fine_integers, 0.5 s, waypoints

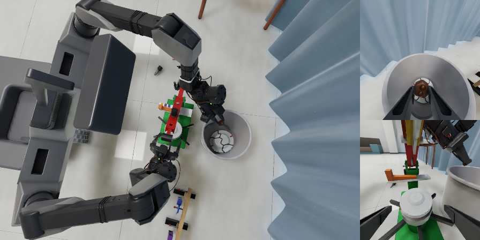R 311 -44 230, 23 83 -51, 97 -26 1, 94. L 520 62 281, 64 -42 -64, -52 -85 4, 22. Camera 365 -89 1080, -2 16 -99, 99 15 0
31140,-4428,22999,-18238,-14117,-10526,9377,52013,6224,28060,25401,-6953,11630,2225

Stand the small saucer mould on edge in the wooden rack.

31109,-4332,23024,-18193,-14140,-10571,9420,52555,5607,27970,25439,-6982,11703,0
